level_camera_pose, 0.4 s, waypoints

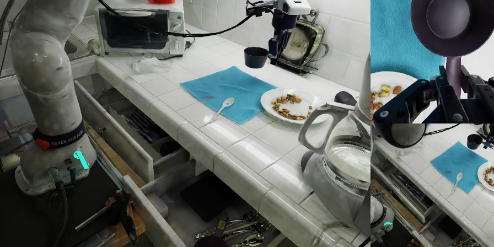R 315 389 885, -1 100 -1, 62 1 79, 22. Camera 691, 0 60 80, 100 -1 0
R579597471499600499562501579022

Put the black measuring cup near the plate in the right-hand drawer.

R562596440500600500543501590000
